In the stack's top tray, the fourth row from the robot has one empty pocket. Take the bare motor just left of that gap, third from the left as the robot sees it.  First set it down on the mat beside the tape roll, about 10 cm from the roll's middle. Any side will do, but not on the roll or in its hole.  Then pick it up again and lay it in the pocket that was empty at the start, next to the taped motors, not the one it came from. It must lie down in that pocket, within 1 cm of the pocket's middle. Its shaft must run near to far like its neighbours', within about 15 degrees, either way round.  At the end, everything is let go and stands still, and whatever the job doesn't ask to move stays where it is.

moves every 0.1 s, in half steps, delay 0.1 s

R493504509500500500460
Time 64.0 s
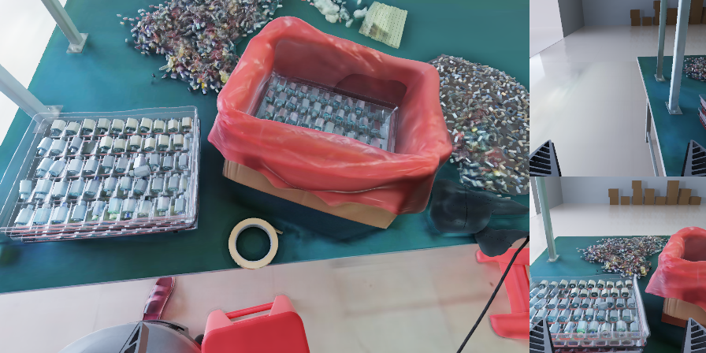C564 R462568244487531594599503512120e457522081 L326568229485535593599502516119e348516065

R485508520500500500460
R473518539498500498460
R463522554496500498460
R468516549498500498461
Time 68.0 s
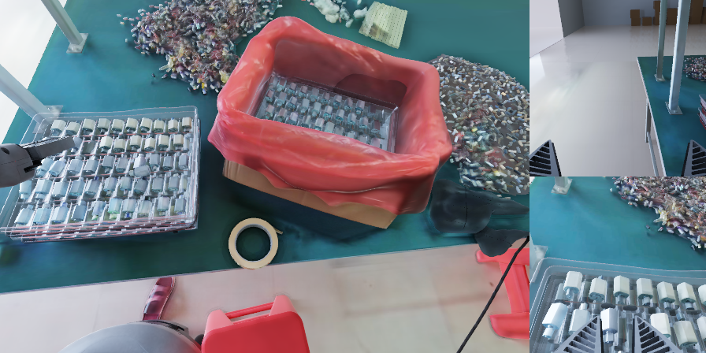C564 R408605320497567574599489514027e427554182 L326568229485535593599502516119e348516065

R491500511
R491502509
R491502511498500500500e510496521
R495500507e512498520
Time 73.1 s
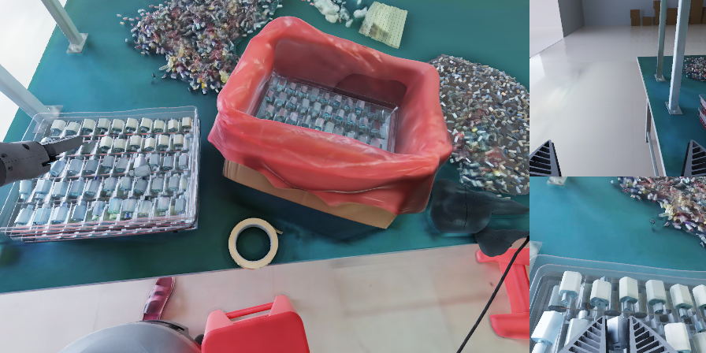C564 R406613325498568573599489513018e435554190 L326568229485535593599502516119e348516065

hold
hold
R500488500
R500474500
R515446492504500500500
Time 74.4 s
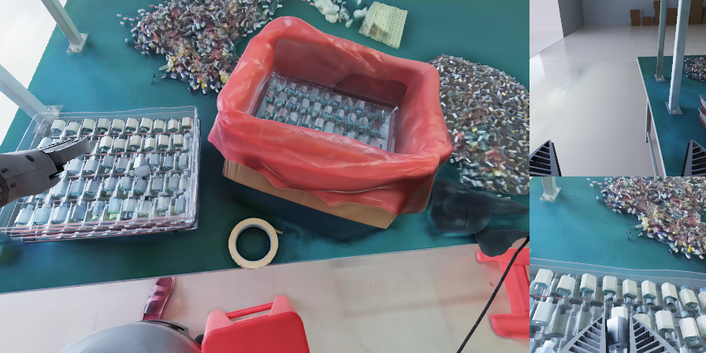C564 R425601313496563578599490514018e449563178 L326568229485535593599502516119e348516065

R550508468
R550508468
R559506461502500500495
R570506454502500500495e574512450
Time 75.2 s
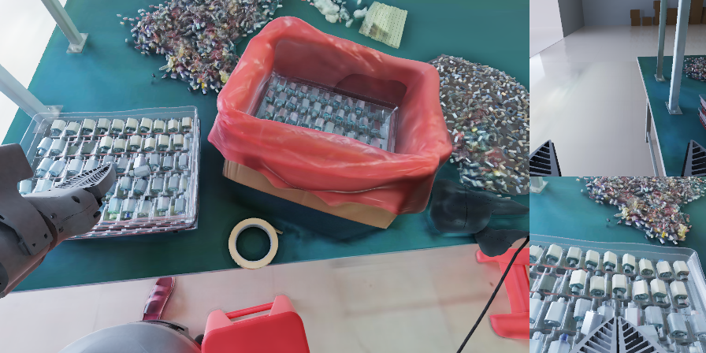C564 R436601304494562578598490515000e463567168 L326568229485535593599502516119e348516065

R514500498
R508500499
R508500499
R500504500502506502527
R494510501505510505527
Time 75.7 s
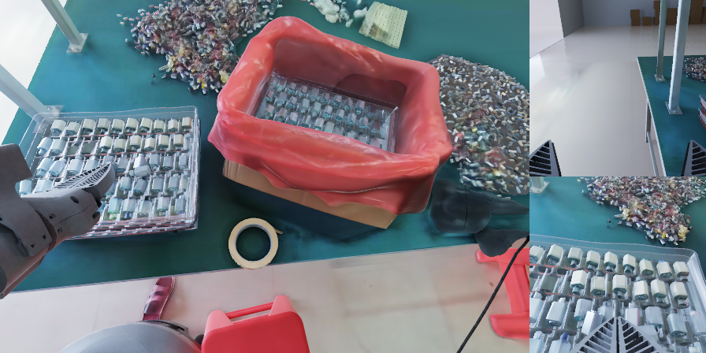C564 R436602304495561579599491513017e462567166 L326568229485535593599502516119e348516065

R486516500507512505518
R488516501505512505500
R490514501504512504500
R494512499504510504500
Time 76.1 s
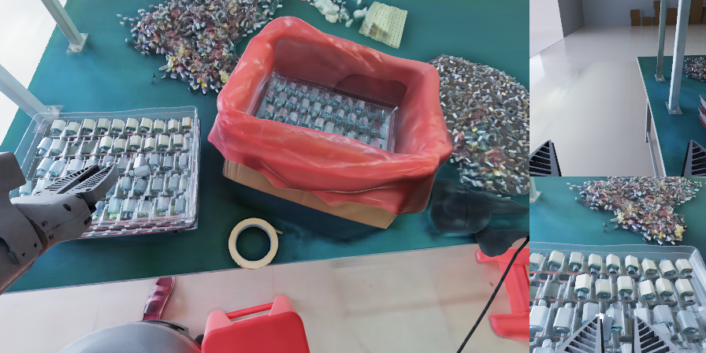C564 R433604304499558582600494506026e459567163 L326568229485535593599502516119e348516065

R494510499504508504500
R498508500504506502500
R498508500504506502500
R498508498502508502500
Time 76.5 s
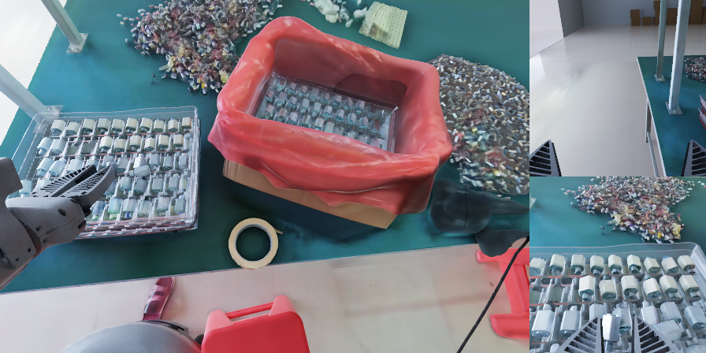C564 R431605304500556583600497502026e456567161 L326568229485535593599502516119e348516065

R498508498502508502500e470498484
R500506500e477498487
R500506498
R508502501
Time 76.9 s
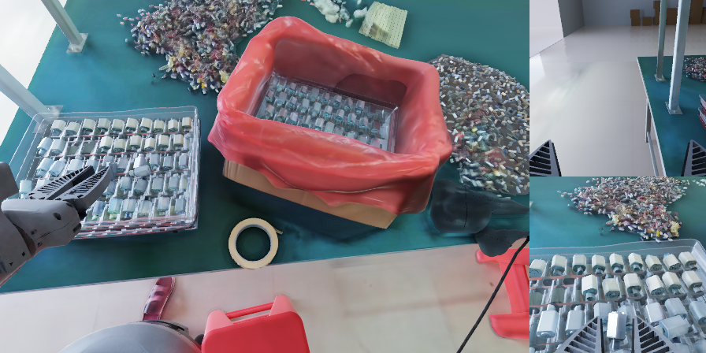C564 R430606304502555583600498499026e453567159 L326568229485535593599502516119e348516065

R510502501
R510500501
R510500501
R510500501
R510500501
R510500501
R510500501
R506500499
R504500500
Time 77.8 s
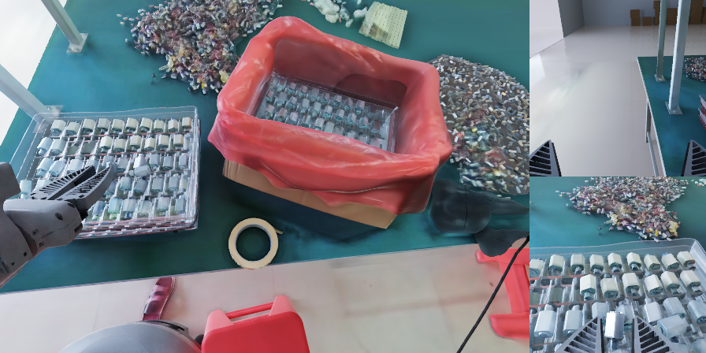C564 R431606304502555583600498499026e453567159 L326568229485535593599502516119e348516065

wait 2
R504502504
R503504508
R501506510
R501502512
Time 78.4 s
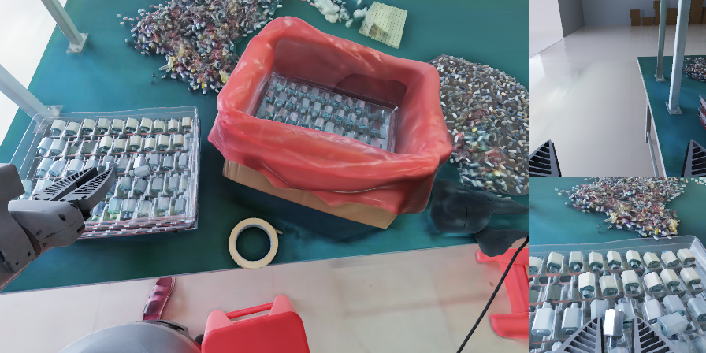C564 R431608304503556583600498498026e453567159 L326568229485535593599502516119e348516065

R501502512
R501502512
R501502512
R501502512
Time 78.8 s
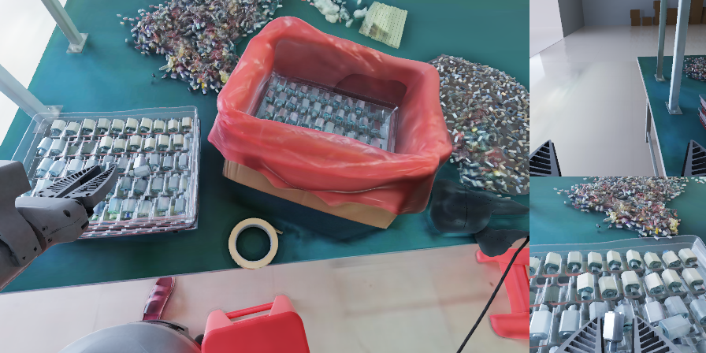C564 R431609306503556583600498498026e453567161 L326568229485535593599502516119e348516065

R501504508
R499506506e492500497
R500506504e493500495
R498510500
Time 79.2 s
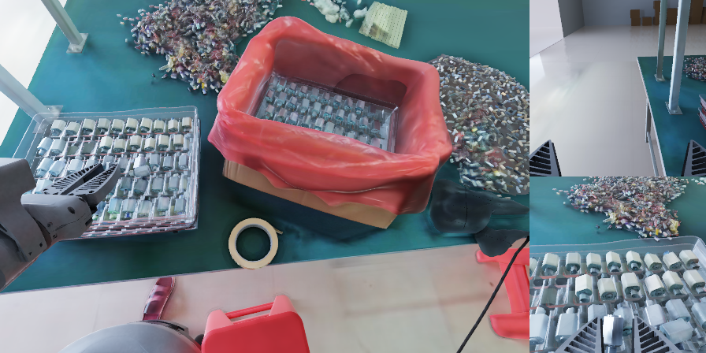C564 R431610307503555583600498498026e452567161 L326568229485535593599502516119e348516065

R500512498
R500512498
R500510498
R498508498
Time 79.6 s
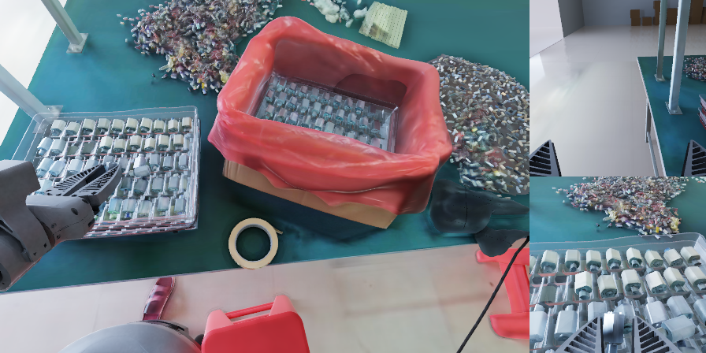C564 R431612307503555583600498498026e452567161 L326568229485535593599502516119e348516065

R498508498
R498506498
R498504498
R496504498
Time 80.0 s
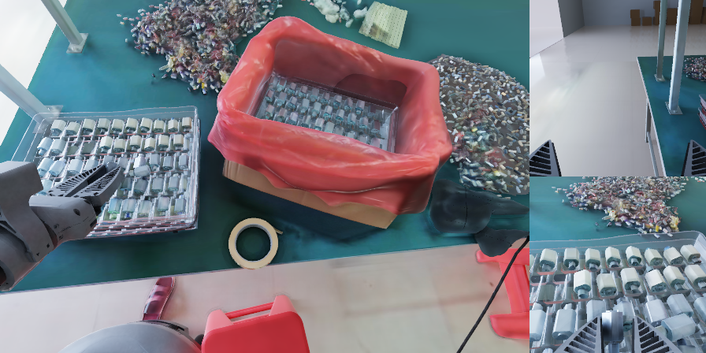C564 R431612308503555584600498498026e452567161 L326568229485535593599502516119e348516065

R496504498
R498504498
R498504498
R496504498
R496504498
R498504498
R498504498
R496504498
R496504498
R498504498
R498504498
R496504498
R496504498
R498504498
R500500500
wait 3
R496500500500500500495
R494500499500500500495
R494500499500500500491
R498500502500500500491
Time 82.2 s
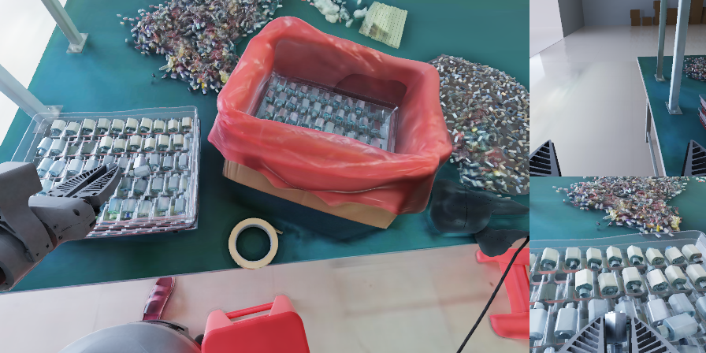C564 R431612307503555583600498498019e452567161 L326568229485535593599502516119e348516065

R500500502500500500492
R500500502500500500492
R500500500500500500495
R500486500500500500506
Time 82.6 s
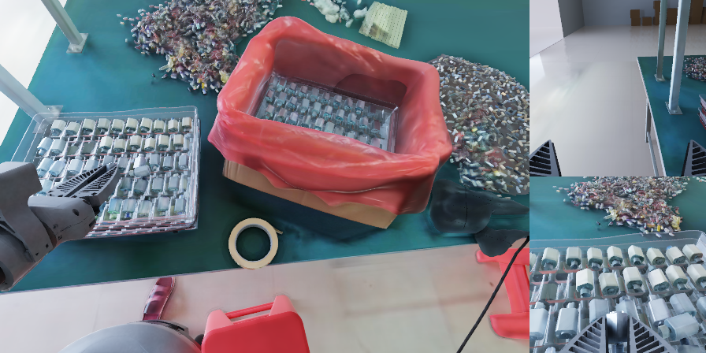C564 R431612308503555583600498498018e452567161 L326568229485535593599502516119e348516065

R500474500
R511450493496498500500
R522434486494496501500
R541450477494496499500
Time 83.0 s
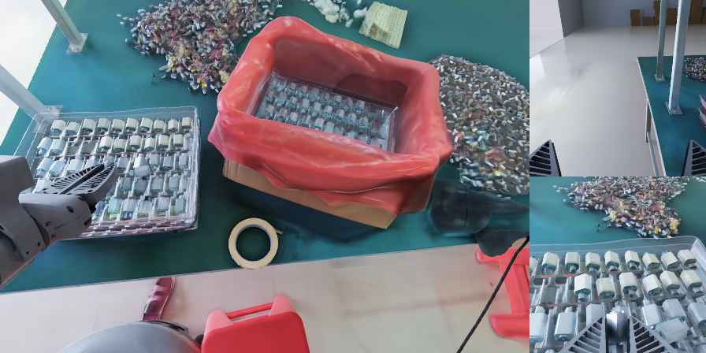C564 R433605306502558582600497500018e453567161 L326568229485535593599502516119e348516065

R552476466494496499500
R560496457494496499500
R560502455492496499500
R560504455492496499500
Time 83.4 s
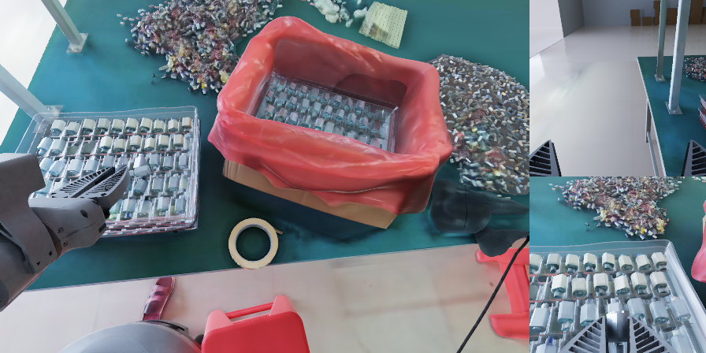C564 R445601299500561579600497502018e458567160 L326568229485535593599502516119e348516065

R558502454492496499500
R558504454490496499500
R558504454490496499500e551498492
R558504456490496501500e559496491
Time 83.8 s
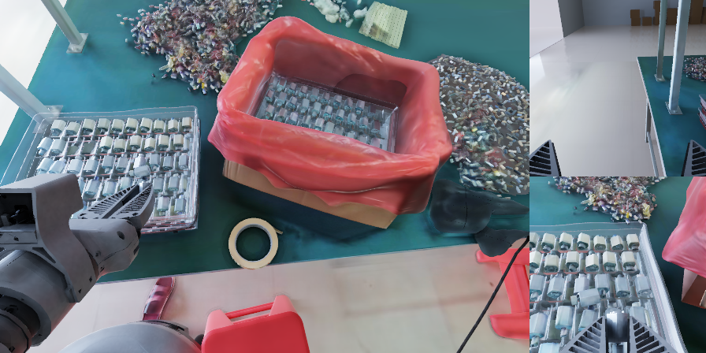C564 R457601291498566575600498505018e466567158 L326568229485535593599502516119e348516065

R567504458490498497500
R565506457488496497500
R564506455488496499500e590480491
R565528461488498497500
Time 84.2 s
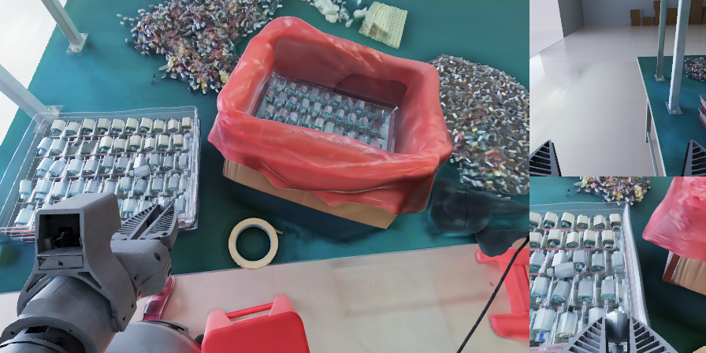C564 R469602283496571570600498508018e478565156 L326568229485535593599502516119e348516065

R554548468488498497500
R542554471488496499500
R530560481488498497500e563474493
R517568492486498496500e556474505
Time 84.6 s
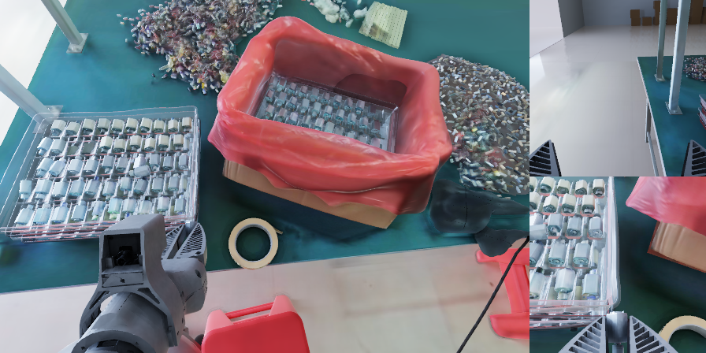C564 R477612278495577564599498510018e490562154 L326568229485535593599502516119e348516065

R510564497488498499500
R508538503494500499500
R502530504496500500500
R500530504494498499500e535480514
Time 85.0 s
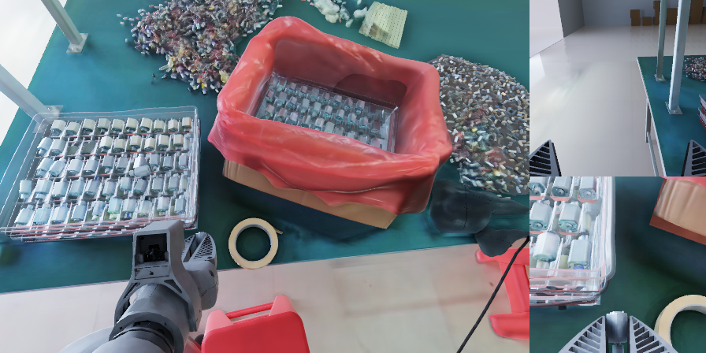C564 R478623276495581558599498511018e496558155 L326568229485535593599502516119e348516065

R502526504e541476515
R511516509498500498500
R502516504
R498514504498500500500
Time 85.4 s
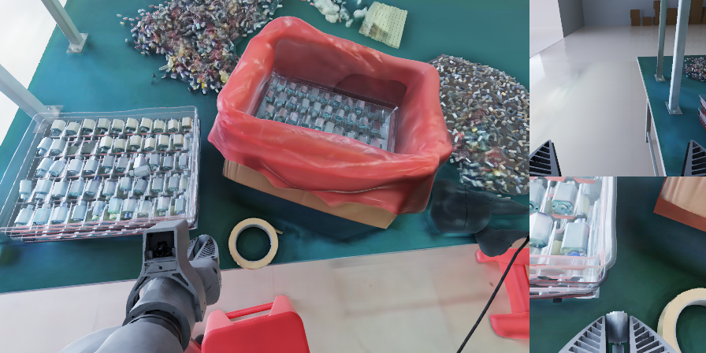C564 R478628277495583555599498512018e501555158 L326568229485535593599502516119e348516065

R500512504e521486511
R500510504498500500500e525482511
R505506505
R502506504
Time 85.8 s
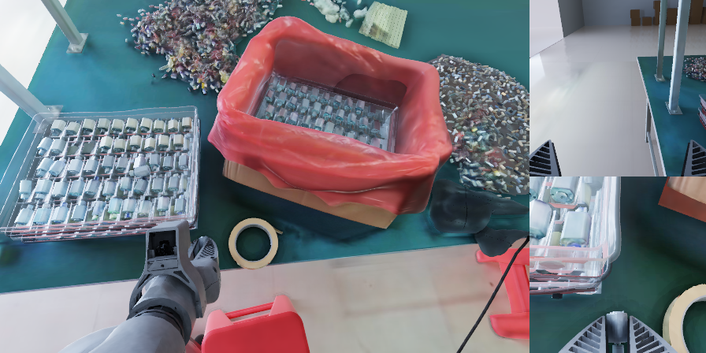C564 R479630277495584554599497512018e503554159 L326568229485535593599502516119e348516065

R496508502498500502500
R498504504e507494509
R496500502e509494505
R500498504
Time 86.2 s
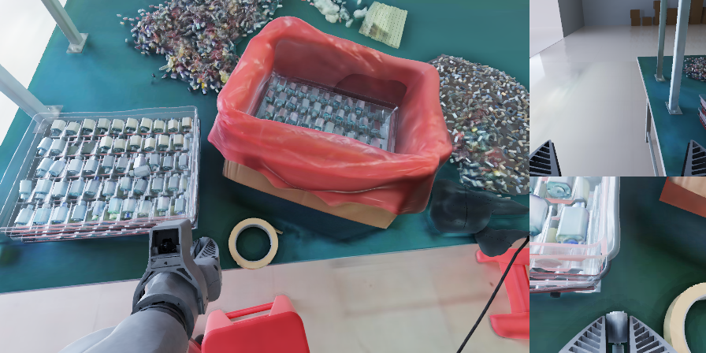C564 R478631277495584553599498512018e504553160 L326568229485535593599502516119e348516065

hold
R496500502
R496500502
R496500502
hold
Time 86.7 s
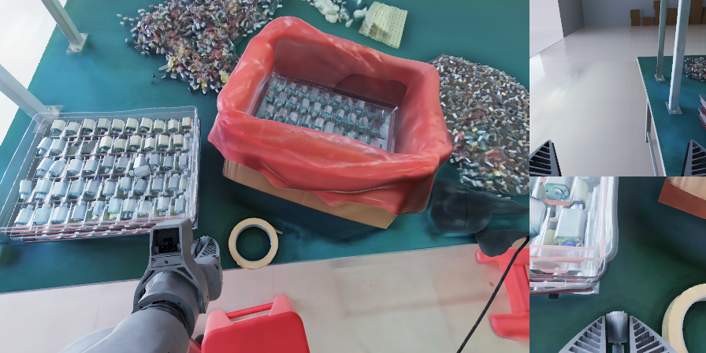C564 R478631277495584553599498512018e504553160 L326568229485535593599502516119e348516065

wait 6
R500504500
R500508500
R502506500
R504506502
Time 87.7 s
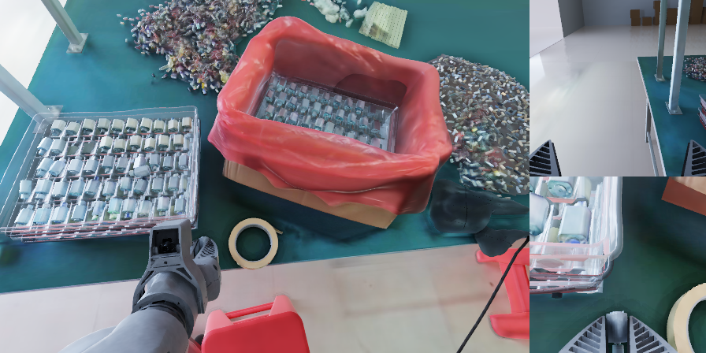C564 R477632277494584553599499512018e504553160 L326568229485535593599502516119e348516065

R504506500
R504506500
R504506500
R504508500
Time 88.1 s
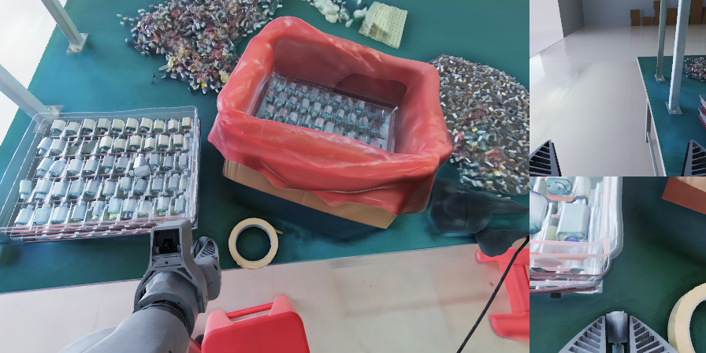C564 R477633277494584553599499512018e504553160 L326568229485535593599502516119e348516065

R504508500e508494499
R504508500e508494499
R500500500
R500500500
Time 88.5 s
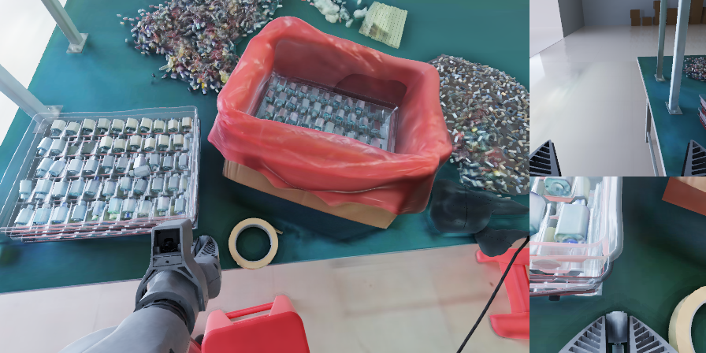C564 R477633278495584554599499512018e505553160 L326568229485535593599502516119e348516065

hold
hold
R500502496500500500517
R500502496500500500517
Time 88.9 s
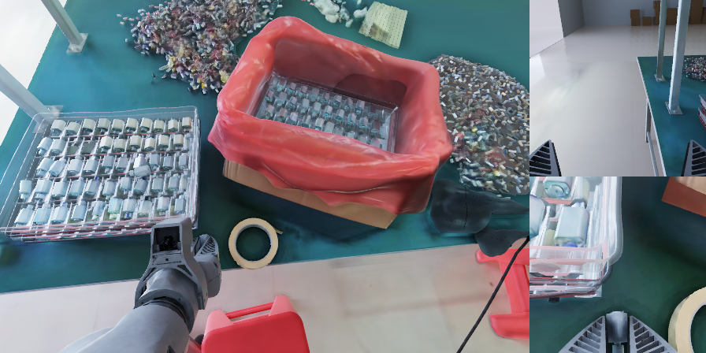C564 R477633278495584554599498512023e505553161 L326568229485535593599502516119e348516065

R500496496500500500512
R500490498
R503482494510500501500
R503478488520498502500
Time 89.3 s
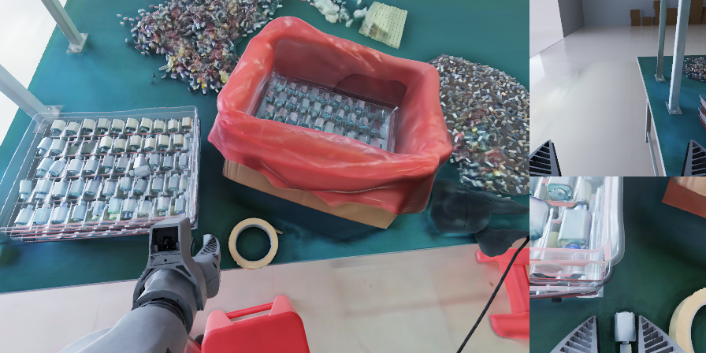C564 R477631278494582556599499512034e506552157 L326568229485535593599502516119e348516065

R504482480528498503500
R505488474532498504500
R503496472532498504500
R501502474530498504500
